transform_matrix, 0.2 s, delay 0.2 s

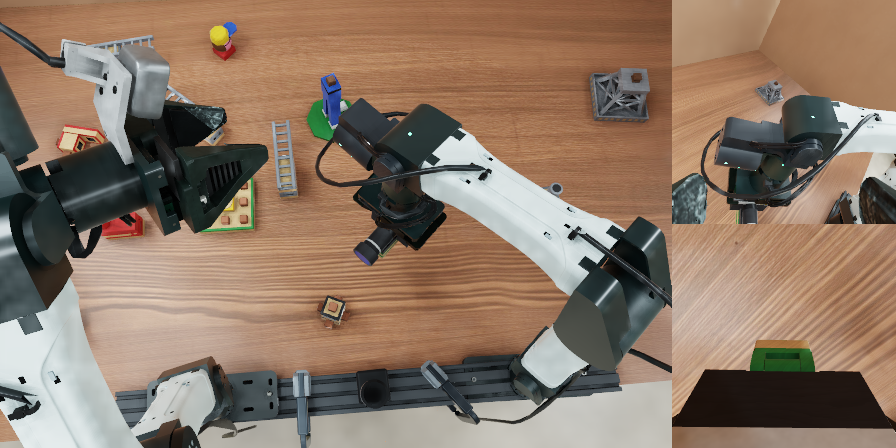R 234 -49 135, -3 -2 -100, -72 -69 3, 72. L 210 128 479, 44 -85 -29, -74 -53 42, 63. Camera -4 50 883, 31 -1 -95, -7 -100 -1
right matrix: 0.695 -0.719 -0.027 0.234 -0.719 -0.695 -0.015 -0.049 -0.008 0.030 -1.000 0.135; gripper: 0.072
left matrix: 0.509 -0.737 0.445 0.210 -0.023 -0.528 -0.849 0.128 0.861 0.422 -0.285 0.479; gripper: 0.063

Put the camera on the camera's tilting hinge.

right matrix: 0.727 -0.686 0.003 0.273 -0.686 -0.727 0.002 0.006 0.001 -0.003 -1.000 0.106; gripper: 0.056
left matrix: 0.515 -0.734 0.443 0.212 -0.024 -0.529 -0.848 0.128 0.857 0.426 -0.290 0.477
